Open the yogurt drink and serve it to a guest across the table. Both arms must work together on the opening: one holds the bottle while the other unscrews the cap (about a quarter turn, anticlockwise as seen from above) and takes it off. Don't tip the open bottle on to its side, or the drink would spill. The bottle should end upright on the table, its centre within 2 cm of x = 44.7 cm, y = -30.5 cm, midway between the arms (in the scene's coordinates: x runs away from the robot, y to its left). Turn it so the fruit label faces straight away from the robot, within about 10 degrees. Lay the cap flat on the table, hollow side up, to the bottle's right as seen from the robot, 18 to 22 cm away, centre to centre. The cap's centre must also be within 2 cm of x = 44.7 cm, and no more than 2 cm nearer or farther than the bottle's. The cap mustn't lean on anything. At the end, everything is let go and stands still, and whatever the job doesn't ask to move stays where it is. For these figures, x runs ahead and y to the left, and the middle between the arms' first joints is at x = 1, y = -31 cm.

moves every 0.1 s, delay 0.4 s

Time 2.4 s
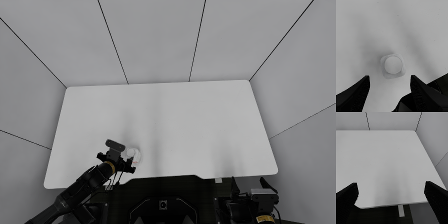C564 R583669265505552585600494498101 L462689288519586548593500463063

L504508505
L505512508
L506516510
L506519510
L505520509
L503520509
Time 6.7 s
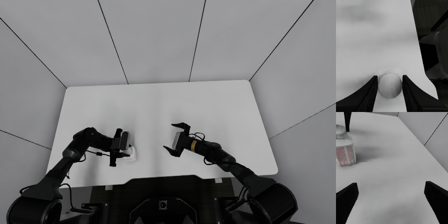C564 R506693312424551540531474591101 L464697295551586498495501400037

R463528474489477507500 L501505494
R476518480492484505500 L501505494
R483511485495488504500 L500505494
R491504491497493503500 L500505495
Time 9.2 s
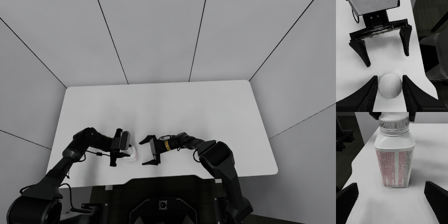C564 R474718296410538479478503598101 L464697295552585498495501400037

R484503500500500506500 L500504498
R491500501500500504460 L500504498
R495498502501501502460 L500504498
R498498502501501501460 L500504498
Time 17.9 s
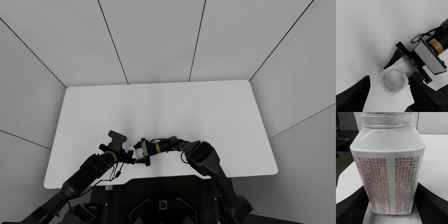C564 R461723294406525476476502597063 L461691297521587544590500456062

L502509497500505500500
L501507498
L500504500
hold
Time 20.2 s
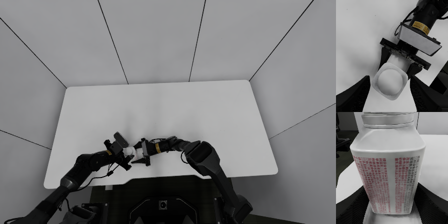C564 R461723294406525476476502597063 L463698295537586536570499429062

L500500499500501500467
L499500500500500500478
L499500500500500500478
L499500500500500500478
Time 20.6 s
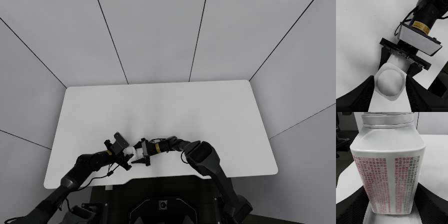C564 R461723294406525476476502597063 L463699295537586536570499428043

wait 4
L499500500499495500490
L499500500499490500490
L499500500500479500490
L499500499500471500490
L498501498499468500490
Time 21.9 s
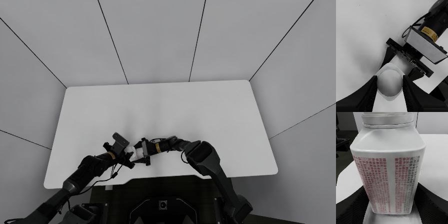C564 R461723295406525477476502597063 L463698296529585543584500445038

L496501500500470501490
L496501500500476501490
L497497500500486501490
L497493500500493501490
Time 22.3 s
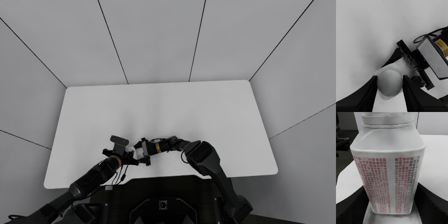C564 R461723295406525476476501597063 L463698296514585551597500475038

L498487500500497501490
L499481500
L500478501
L500479501
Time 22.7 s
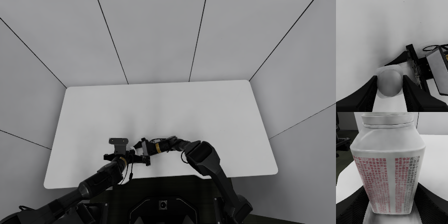C564 R461723294406525476476501597063 L463698296502585552600499498038

L500484502
L500488502
L500491502
L500491502
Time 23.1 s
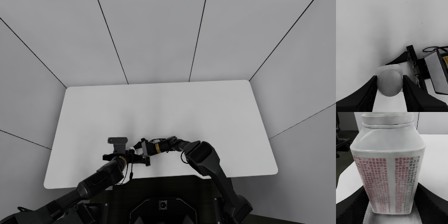C564 R461723294406525476476502597063 L462694295500586550600500501038

L500491502
L500492502
L501492502
L501492502
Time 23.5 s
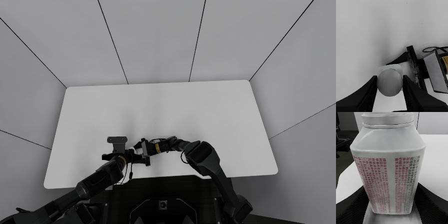C564 R461723294406525476476502597063 L462693295499587550600500501038

L500492502
L500492503
L500492503
L500492503
L500492503
R500498500 L501490503501498498490
R500495500 L503489503500496496490
R502491503500503500490 L508485502497492489490
R505488505500507500490 L511482502494488484490
R512490513499516500490 L518475504489484476490
R518493520500524499490 L523471504486481470490
R525498530500534499490 L530467505482480464490
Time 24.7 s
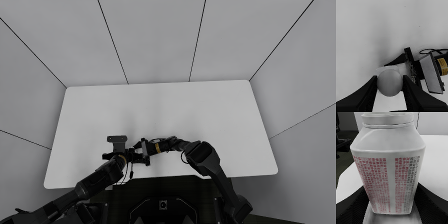C564 R461722294406524476476502597063 L464691296501586550600497503038

R531501537500541498490 L535466504479480461490
R534502541500544498490 L539466506477482460490
R534503540501545498490 L541468507476484459490
R534502539501545499490 L544469508475486459490
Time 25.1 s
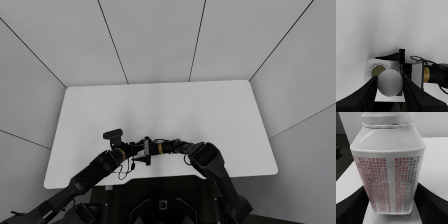C564 R464718299403524494495502600063 L470682297517589542593471523038

R535501539501545499490 L545469510474488458490
R535499539501546500490 L546470512473490458490
R535497539501546500490 L546471513472491458490
R534497539501545500490 L544474514473492460490
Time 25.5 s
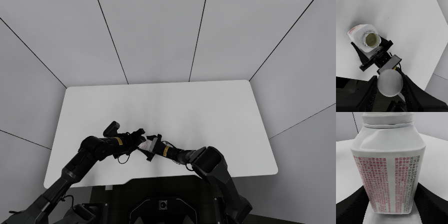C564 R474718313413526542544502590063 L482671300550581529564442551038

R534501538500545499490 L541475515473492462490
R531505532499540498490 L534480514477493468490
R527508527498535498490 L528485512480494473490
R519510518498524498490 L519491508486496481490
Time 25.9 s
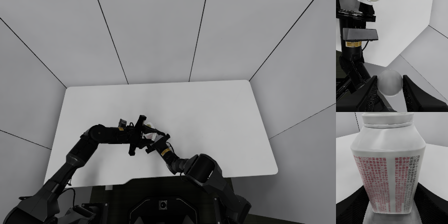C564 R485717327446525581583500555063 L497662304581556518526439575038

R512510511499515498490 L514496503490498487490
R505512505500507498490 L508500500494500493490
R500514502501502498490 L505502498496501497490
R497512500 L503503497498502499490
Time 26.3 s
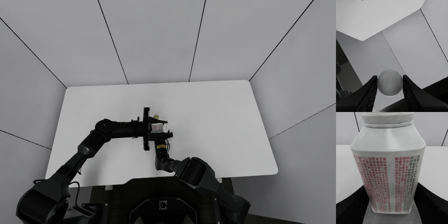C564 R495717339488525596599501512063 L508655310595528517498454589038

R496510499 L502504496
R496505499502498499533 L502503497
R496502500502498499533 L502503497
R495502500502498499525 L502503497
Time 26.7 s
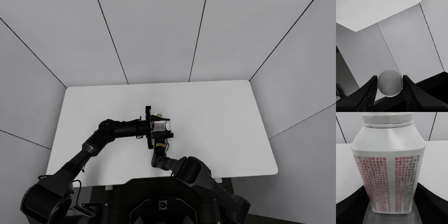C564 R498721341499526596600500501063 L510654311596521518492459591038

R495505499500497499506 L501502497
R495507498499497499500 L501502497
R495508498499497498500 L501502497
R495508498499497498500 L502502497
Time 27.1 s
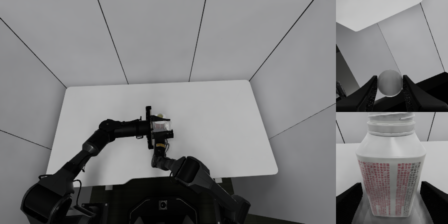C564 R498721341500524597600499500091 L510655311596521517492459591038

R495506493497497499500 L501502497
R495505488495497499500 L501502498
R496503478492497499500 L501503498
R496502469488497498500 L501503498
R501502465483496499500 L501503498
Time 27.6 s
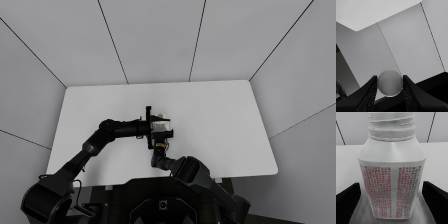C564 R498721341500524597600500500094 L510654311596521517493459591038

R505502463480496500500 L501502498
R515502470475495504500 L501503498
R523502475472495508500 L501503499
R530497482470493516500 L501502499
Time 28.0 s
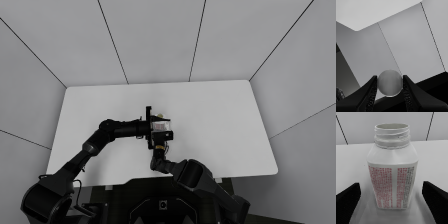C564 R498717335500529596600501500094 L510654311596521517493459591038

R537492488469493522500 L501502499
R535479488472491529500 L501502499
R529468485475489534500 L501502499
R521454480481486536471 L501501499
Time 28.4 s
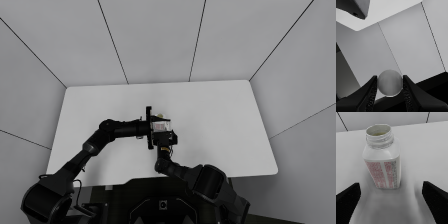C564 R503713327494552585600509502094 L510655311596521516493459591038

R515443477487483537471
R509435472493480535484 L501501498
R504430469497477533500 L501501498
R499430464500474530500
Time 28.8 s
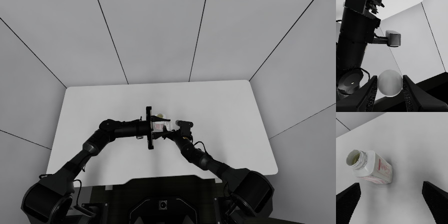C564 R516701326469567567590543499087 L510655311596521516493460591038

R496431461503472527500
R492440462505472522500
R491449464505473518500
R492465471503479512500
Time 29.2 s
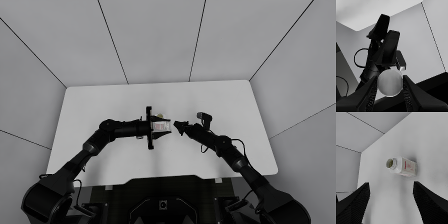C564 R522676321434551555565575508065 L511655311596521516493460591038

R493477478502483508500
R495490485500489504500
R496497490499493502500
R497502493499495501500
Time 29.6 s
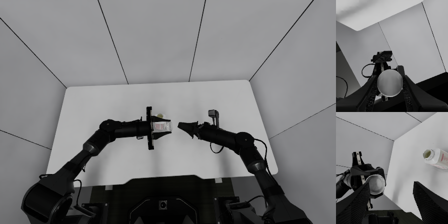C564 R521656312412530538541588525065 L511655311596521516493460591038

R498503494498496501500
R498503494498496501500
R498503494498496501500
R498503494499496501500
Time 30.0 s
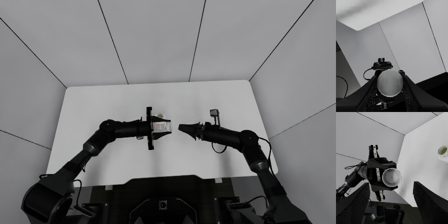C564 R521651308408525531534589530065 L511655311597521516494460591038

R498503495498496501500
R498503496499496500500
R498504497499497500500
R499504497498497500500
R499504497498497500500
R499504497498497500500
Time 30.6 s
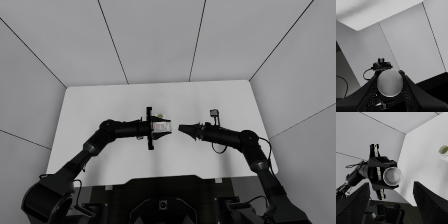C564 R520651308408524530534589530065 L511655311597521516494460591038

R499504497498497500500
R499504498
R499504498
R499504499
R499504499
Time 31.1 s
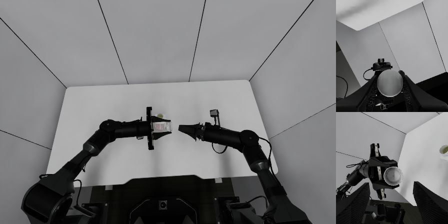C564 R520650307408524529533589531065 L511655311597521516494460591038

R497505500
R495506500
R489508502
R484509505
R480509508
R478509510
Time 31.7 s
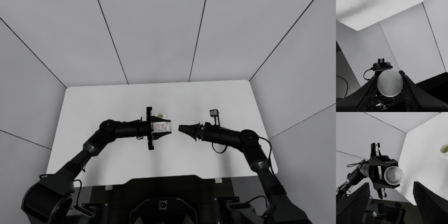C564 R520650307407524529533589531065 L511655311597521516494460591038

R478509510
R479509509
R483508507
R488506505
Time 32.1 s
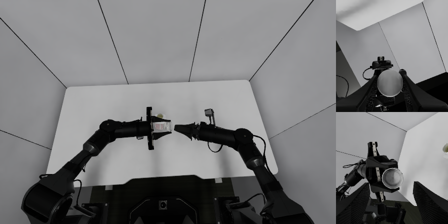C564 R516652308407525527533590530065 L511655311597521516494460591038

R493505503
R495504502
R496504501
R497503500
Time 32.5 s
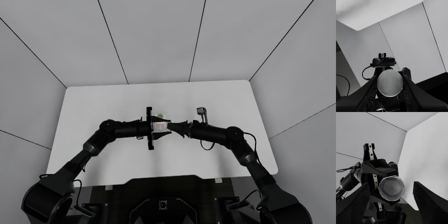C564 R510654311407525528533590530065 L511655311597521516494460591038

R497503500500500500460
R497503500500500500460
R497504500500499500470
R498504499500499499483
